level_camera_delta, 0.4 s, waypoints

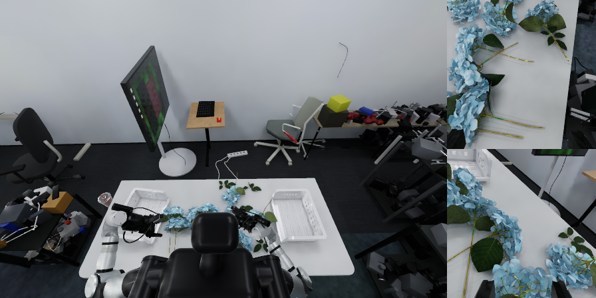R 45 1137 522, -67 43 61, 56 -25 79, 49. L -381 1040 400, 67 73 12, 27 -10 -96, 88. Camera 1366, -1 71 70, 100 1 0

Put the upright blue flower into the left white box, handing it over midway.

R498499501500499501460
